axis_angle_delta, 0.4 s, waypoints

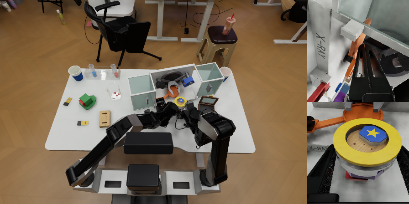R 377 -192 74, 92 31 -23, 32 -95 0, 72. L 416 -79 62, 91 6 -42, 38 31 87, 0. Camera -93 -26 896, 51 -1 -86, 0 -100 1

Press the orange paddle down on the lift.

right position: 0.7 0.3 -1.0; rotation: -0.54 0.84 0.04 1.1; gripper: 5.5
left position: -0.2 0.3 -2.1; rotation: 0.80 0.56 -0.22 2.6
